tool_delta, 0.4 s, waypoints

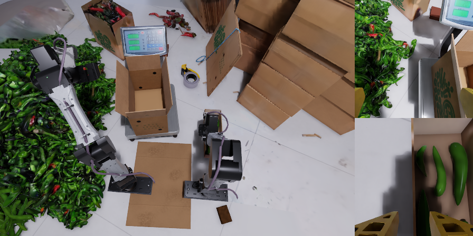R 181 976 435, 4 83 56, 100 -1 -7, 28. L -370 601 512, 1 67 74, 98 -15 12, 94. Camera 1073, 2 89 46, 100 -2 0

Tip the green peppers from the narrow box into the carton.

R471499539501499499501 L500499501500500500500
